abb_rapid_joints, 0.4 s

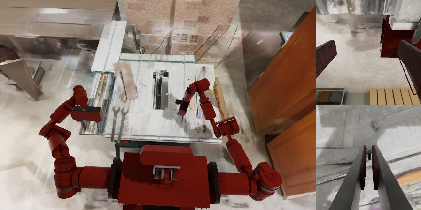R joints 163 -101 -113 -48 24 112 -43, 484 -113 47, 8 9 -99, 95 -31 5, 6. L joints -133 -53 129 -111 -77 127 -60, 311 434 87, -31 0 -95, -1 -100 0, 80. Camera -89 27 1156, 48 1 -88, 4 -100 1
T_ROB_R: MoveAbsJ [162.9,-101.0,-112.7,-48.2,23.8,112.0,-43.1], vmax, fine, tool0;
T_ROB_R: g_MoveTo 6.2;
T_ROB_L: MoveAbsJ [-132.9,-53.3,129.5,-111.4,-76.6,126.6,-59.7], vmax, fine, tool0;
T_ROB_L: g_MoveTo 79.9;

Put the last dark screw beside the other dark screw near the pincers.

T_ROB_R: MoveAbsJ [158.6,-96.5,-108.4,-54.4,20.7,102.3,-31.1], vmax, fine, tool0;
T_ROB_R: g_MoveTo 0.0;
T_ROB_L: g_MoveTo 79.3;
